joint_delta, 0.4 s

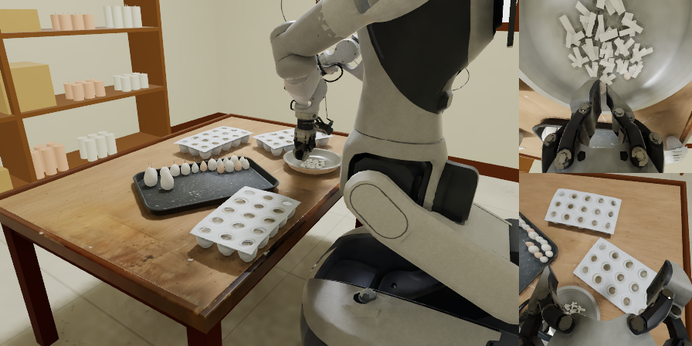R joints -99 -78 94 -128 -76 -4 64, 462 -238 250, 83 13 -54, 16 -99 0, 126. L joints 30 -103 15 -56 37 -32 -61, 324 -98 38, 1 0 -100, -94 34 -1, 5. Camera -212 1019 509, 50 -77 -39, -84 -54 0

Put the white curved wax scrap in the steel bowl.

L524492482525530485501495
